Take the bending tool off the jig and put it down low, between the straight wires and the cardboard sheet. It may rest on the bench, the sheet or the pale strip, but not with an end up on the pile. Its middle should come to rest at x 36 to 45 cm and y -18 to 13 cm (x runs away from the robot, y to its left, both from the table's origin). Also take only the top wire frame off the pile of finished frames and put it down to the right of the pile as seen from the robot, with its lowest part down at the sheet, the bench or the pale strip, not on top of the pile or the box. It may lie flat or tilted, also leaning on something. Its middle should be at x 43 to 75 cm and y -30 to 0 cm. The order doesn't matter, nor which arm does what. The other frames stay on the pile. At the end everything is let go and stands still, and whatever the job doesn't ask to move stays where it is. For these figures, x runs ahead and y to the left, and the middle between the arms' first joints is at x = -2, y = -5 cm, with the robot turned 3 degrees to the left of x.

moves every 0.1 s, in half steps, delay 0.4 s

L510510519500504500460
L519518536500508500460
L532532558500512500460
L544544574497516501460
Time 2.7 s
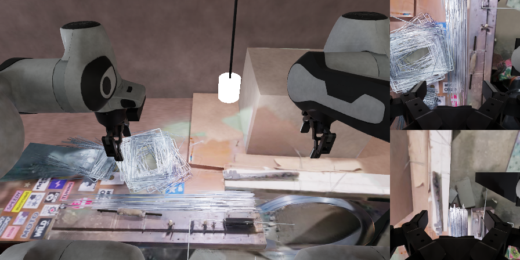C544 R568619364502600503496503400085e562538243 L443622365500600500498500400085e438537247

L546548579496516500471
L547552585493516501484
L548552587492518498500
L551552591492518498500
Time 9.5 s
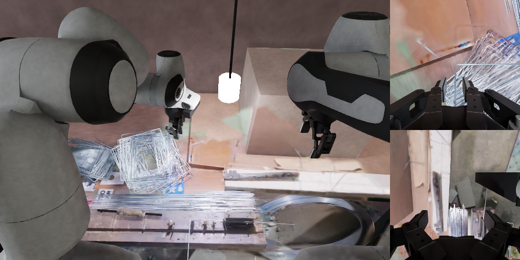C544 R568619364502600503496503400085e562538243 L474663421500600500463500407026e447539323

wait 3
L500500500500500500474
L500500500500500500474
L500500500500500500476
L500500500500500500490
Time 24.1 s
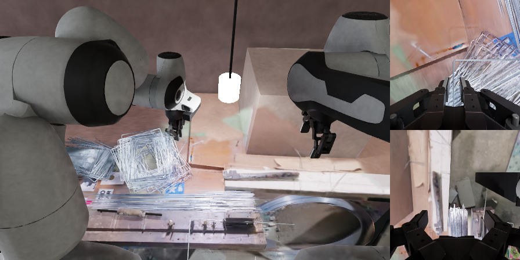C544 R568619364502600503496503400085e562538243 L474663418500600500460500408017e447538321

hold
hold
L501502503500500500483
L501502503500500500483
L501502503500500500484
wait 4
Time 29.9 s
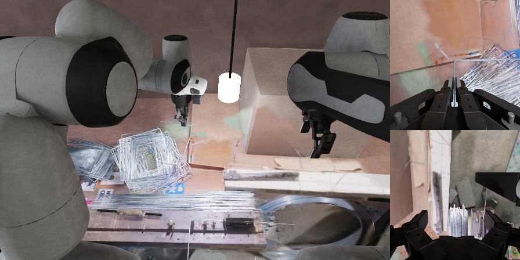C544 R568619364502600503496503400085e562538243 L482653426501600503478503403004e448539322

L542504577500462509496
L545512581500462509496
L547518585500460509496
L541518576500464509496
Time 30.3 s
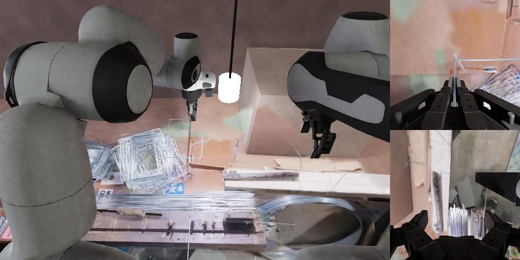C544 R568619364502600503496503400085e562538243 L490655436503600503496504400004e452545330

L541534576501462510496
L540548574501458510496
L532548563501462512496
L527562551501464512496
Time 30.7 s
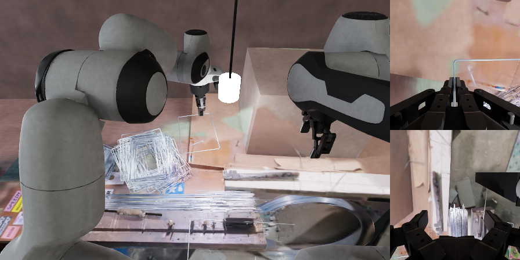C544 R568619364502600503496503400085e562538243 L497656444503600504513503401004e456551337

L520570543501466510496
L513568534501468510496
L507564529502478508496
L505554525502486508496
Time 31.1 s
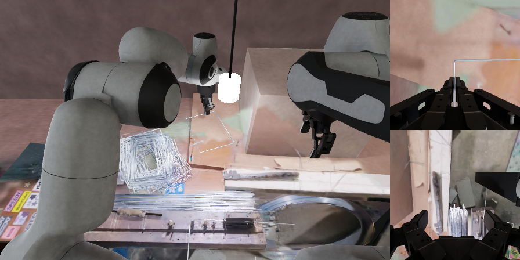C544 R568619364502600503496503400085e562538243 L503662453502600505531504405004e460560344

L505544521503492506496
L504534518505494507496
L505524516505496507496
L503518515505496507496
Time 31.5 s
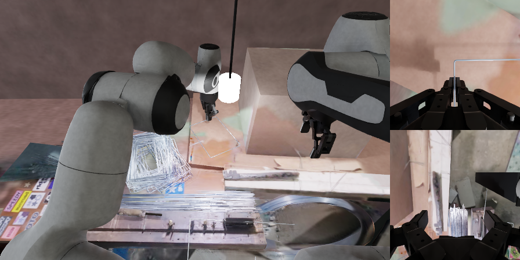C544 R568619364502600503496503400085e562538243 L506675456500600503545503411004e464569350

L504514514503496506496
L503514515503496506496
L503516515503496506496
L503516515503496506496
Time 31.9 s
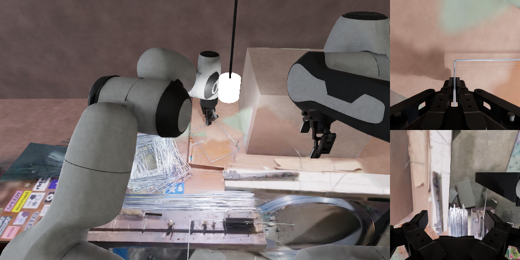C544 R568619364502600503496503400085e562538243 L506681457500600503546503411004e465573351

L503512515503496506496
L505506516503496506496
L505500516503496506496
L505498516505496507496
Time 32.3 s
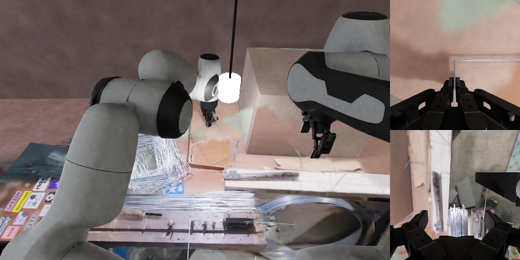C544 R568619364502600503496503400085e562538243 L506684456500600503546503411004e465574352

L504496514503496506496
L504498514503496506496
L505498512503498506496
L502500508502500505522
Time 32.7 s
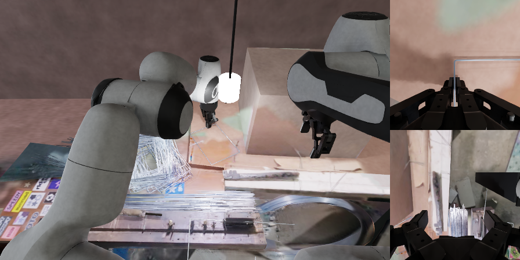C544 R568619364502600503496503400085e562538243 L506685457500600503546503412004e465575352

L498502504500500504522
L496502500498500504522
L492500498499500502511
L492498498
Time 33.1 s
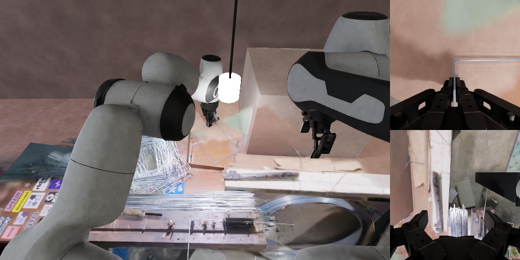C544 R568619364502600503496503400085e562538243 L506684458498600505548505412004e467576352

L494498499
L496498498
L497498496
L497498496
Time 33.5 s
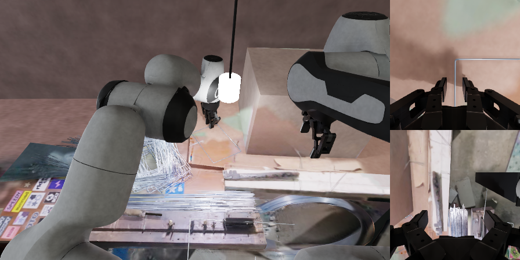C544 R568619364502600503496503400085e562538243 L507685459497600505548506412026e468577353

L497498496
L499498497
L500498496
L500498496
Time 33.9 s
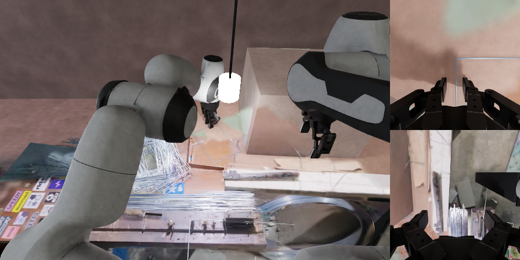C544 R568619364502600503496503400085e562538243 L506685459497600505548506412026e467577353

L500498496
L503498495
L502498496
L500498496
L500498496
L499498497
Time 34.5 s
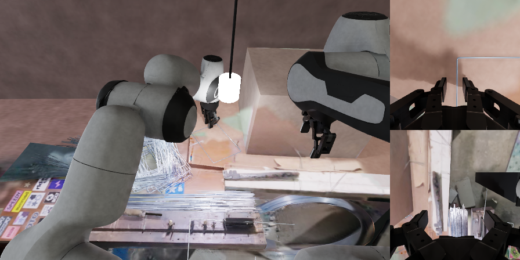C544 R568619364502600503496503400085e562538243 L506685459497600505548506412026e467577353

L497498496
L497498496
L497500496
hold
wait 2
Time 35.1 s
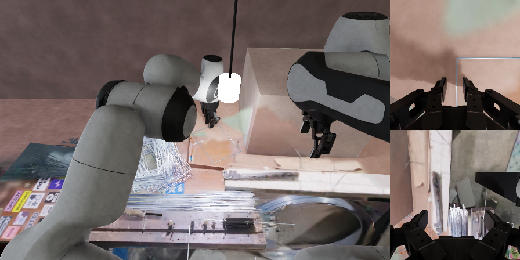C544 R568619364502600503496503400085e562538243 L506685459497600505548506412026e467577353

hold
hold
L499478497
L497458494
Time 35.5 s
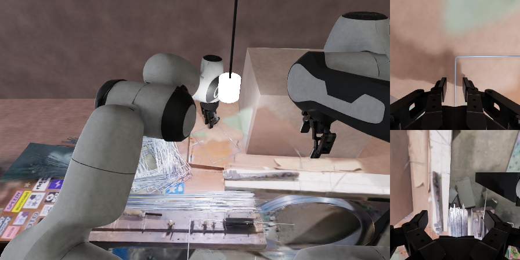C544 R568619364502600503496503400085e562538243 L506685458497600505548506412026e467576352

L490420485500502500522
L486392476499502502522
L475372457496508500520
L467364443493514501509
L451382419491520500500
L439402399489522499500
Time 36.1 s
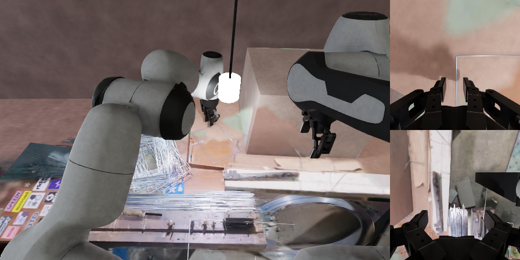C544 R568619364502600503496503400085e562538243 L506679458497600506548506412033e466572351

L434440391490520497500
L436468391490518497500
L441488395492516498500
L447498404493516496500
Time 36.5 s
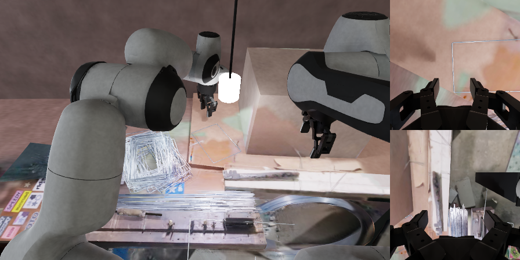C544 R568619364502600503496503400085e562538243 L502660452497600504543505410048e462559343

L451502410496516495500
L452500413497516494500
L451498414497514494500
L451496414498514492500
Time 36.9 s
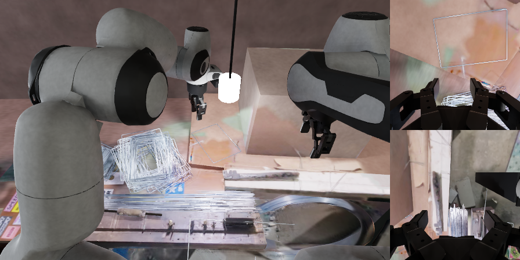C544 R568619364502600503496503400085e562538243 L492653437496600499536501407048e456547332

L452494417498514492500
L452492417496514491500
L453492418496514491500
L455492419497512489500
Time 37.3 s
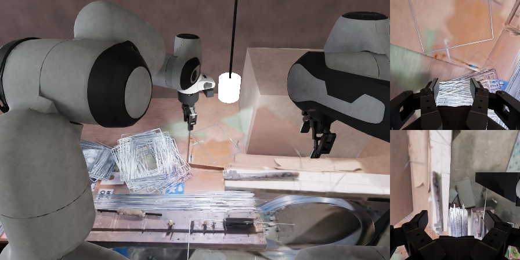C544 R568619364502600503496503400085e562538243 L484654424495600496529498404048e452540323

L457492420497512489500
L457492420498512487500
L459492421498512487500
L458492423498510487500
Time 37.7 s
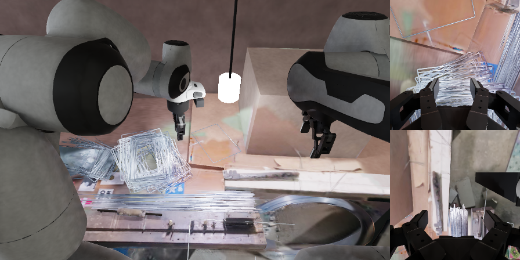C544 R568619364502600503496503400085e562538243 L476654412495600494522495403048e448535315

L456490422498510487500
L457490424498510487500
L457488424498510487500
L457488424498510487500
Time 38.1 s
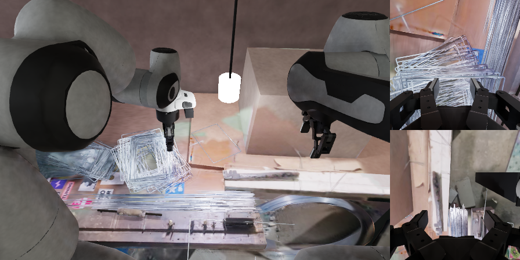C544 R568619364502600503496503400085e562538243 L467654398494599490515491401048e444531304

L457488424498510487500
L455488423498512487500
L454486421498512487500
L452484420497512489500
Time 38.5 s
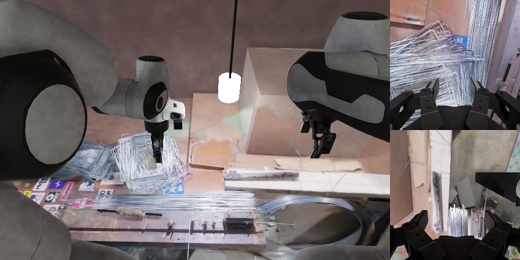C544 R568619364502600503496503400085e562538243 L460654386494599488509489401048e442529295

L450486421499512490500
L449488422498512492500
L448490424499512493500
L450504428499512493500
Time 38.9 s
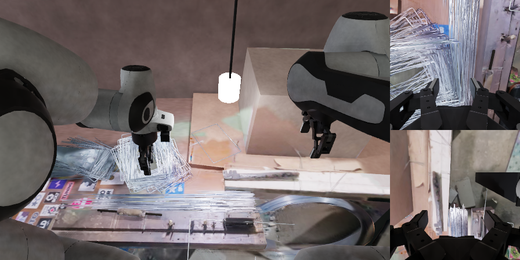C544 R568619364502600503496503400085e562538243 L453655374495599486503486401048e439529284

L452520433499510493500
L457528441499508493500
L470522463501506494500
L483526486504504493500
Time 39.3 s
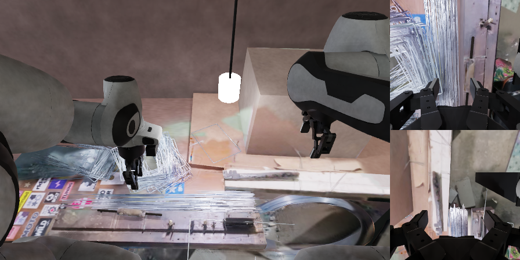C544 R568619364502600503496503400085e562538243 L446655361496599483497483401048e436530271

L491528504506504494500
L493530512506502494500
L492530514504502493500
L491528516501500494500
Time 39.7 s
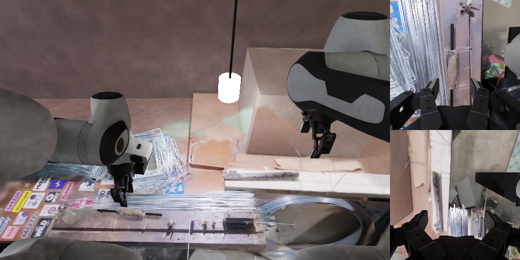C544 R568619364502600503496503400085e562538243 L439661349496598481493480402048e435531263

L491526518
L490524519
L490524522
L489524521
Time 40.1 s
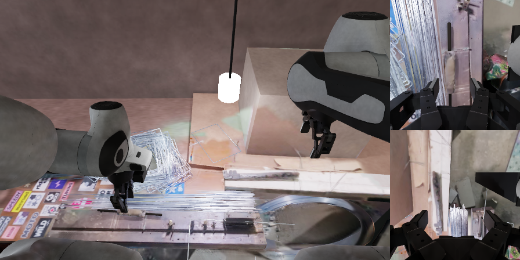C544 R568619364502600503496503400085e562538243 L439665347496598483492483402048e435531263

L489522521
L489516521
L489510521
L490504522
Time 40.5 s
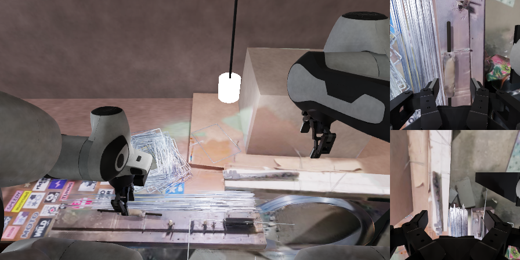C544 R568619364502600503496503400085e562538243 L439668347497598483492482402048e435531266

L490502522
L491500520
L494500520
L497498514
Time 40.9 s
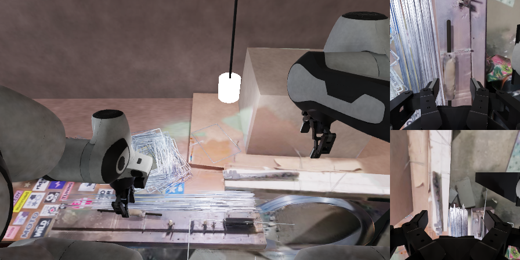C544 R568619364502600503496503400085e562538243 L439670347497598482492482402048e435530269

L499498511
L503500504
hold
L504498497
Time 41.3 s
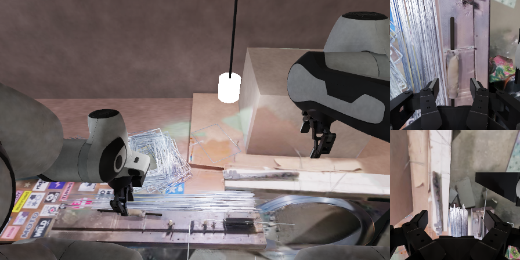C544 R568619364502600503496503400085e562538243 L437671348498599483492483402048e435530271

L504498497
L504498497
L504498497
L504498497
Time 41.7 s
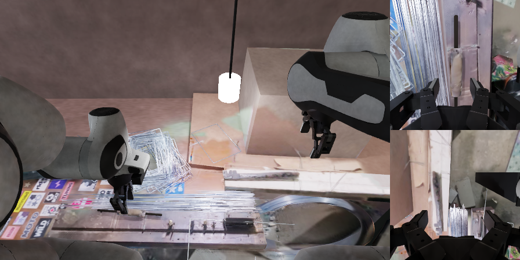C544 R568619364502600503496503400085e562538243 L437671350498598482492482402048e435529273

L504498497
L504498497
L504498497
L504498497
L504498497
L504498497
L504498497
L504498497
L504498497
L504498497
L504510493
L503522490
L502530488
L502532492503500499500
L501534494
L499534497
L496536498
L496536500
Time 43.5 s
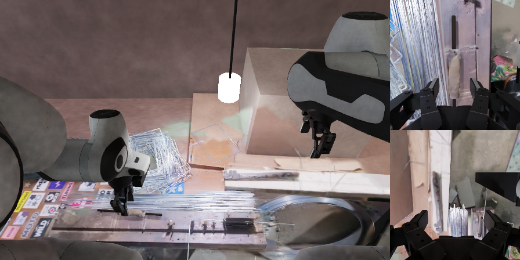C544 R568619364502600503496503400085e562538243 L437672348498598483491482402048e435529273

L496538500
L495534502
L495528502
L495522502
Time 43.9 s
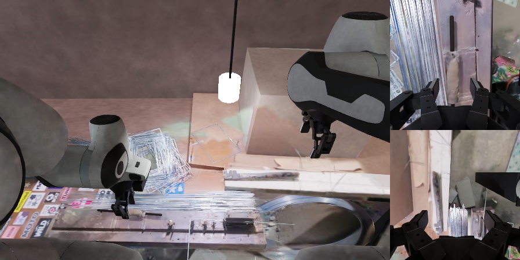C544 R568619364502600503496503400085e562538243 L438675347499599484491484402048e435529274

L495518504
L495516504
L495516504
L496514503
